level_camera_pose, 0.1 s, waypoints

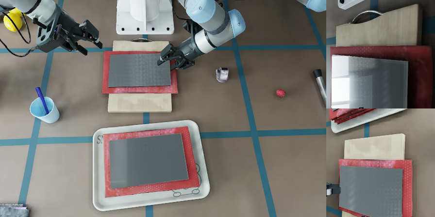R -209 637 508, 52 85 1, -85 52 -3, 66. L 42 748 526, -67 74 -3, 74 67 3, 60. Camera 799, 4 91 41, 100 -5 0
R448659377552585501415552497066 L510687382433574497574567503060

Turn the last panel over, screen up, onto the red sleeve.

R448668377538592502408538495065 L515687382432573497573568504060
